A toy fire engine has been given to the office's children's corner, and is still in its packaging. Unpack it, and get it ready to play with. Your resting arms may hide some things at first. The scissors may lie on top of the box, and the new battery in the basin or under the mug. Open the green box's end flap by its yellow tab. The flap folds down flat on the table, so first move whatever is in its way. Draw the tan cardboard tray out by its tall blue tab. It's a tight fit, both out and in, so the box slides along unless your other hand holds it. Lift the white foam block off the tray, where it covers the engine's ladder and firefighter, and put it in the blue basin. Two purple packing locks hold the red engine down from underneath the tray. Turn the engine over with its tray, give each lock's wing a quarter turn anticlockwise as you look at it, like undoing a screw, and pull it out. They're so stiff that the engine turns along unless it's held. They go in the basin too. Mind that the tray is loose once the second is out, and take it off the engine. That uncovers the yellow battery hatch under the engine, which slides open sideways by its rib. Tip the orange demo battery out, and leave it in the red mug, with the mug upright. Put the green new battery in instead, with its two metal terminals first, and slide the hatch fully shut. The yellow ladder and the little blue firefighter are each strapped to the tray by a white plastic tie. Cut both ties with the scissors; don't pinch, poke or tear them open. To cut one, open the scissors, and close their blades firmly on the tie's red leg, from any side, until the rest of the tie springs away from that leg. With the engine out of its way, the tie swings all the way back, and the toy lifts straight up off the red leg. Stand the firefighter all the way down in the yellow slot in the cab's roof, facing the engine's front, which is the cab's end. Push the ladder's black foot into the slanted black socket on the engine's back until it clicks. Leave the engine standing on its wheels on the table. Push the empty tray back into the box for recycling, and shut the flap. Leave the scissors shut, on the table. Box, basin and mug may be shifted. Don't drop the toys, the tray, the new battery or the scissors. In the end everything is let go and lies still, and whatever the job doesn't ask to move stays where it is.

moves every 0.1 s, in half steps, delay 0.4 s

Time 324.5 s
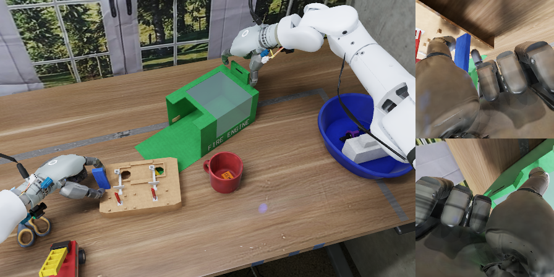C553 R528673442518595527565510424090e580604336 L435698366540591509485496599031e412635248

hold
R500498500500500500460 L500500500500500500471
R500498500500500500460 L500500500500500500471
R500500500500500500460 L500500500500500500495
R500500500500500500460 L500500500500500500495
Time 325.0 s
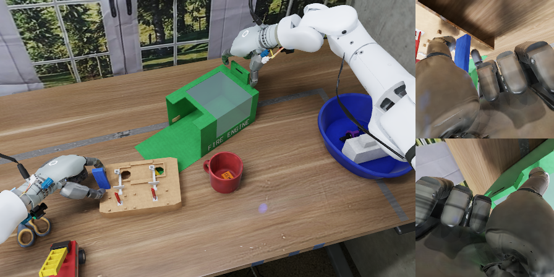C553 R528673443518595527565510424090e579603336 L435699366540591509485496599031e412635248

R500500500500500500460 L500500500500500500495
R500500500500500500460
hold
hold
hold
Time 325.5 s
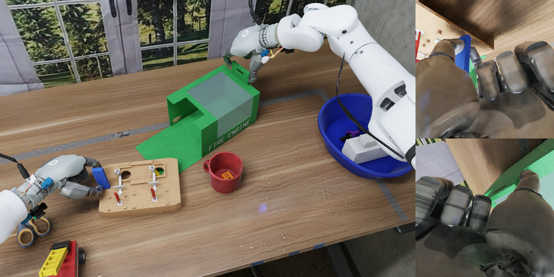C553 R528673443518595527565510424066e579603336 L435698366540591510485496599008e412635248

hold
L501482498
L501462498501498498495
L492448485498490487495
L483444472497482476495
L482454463493476475495
L488458465491474476495
L506462479489472482495
L519466493487470488495
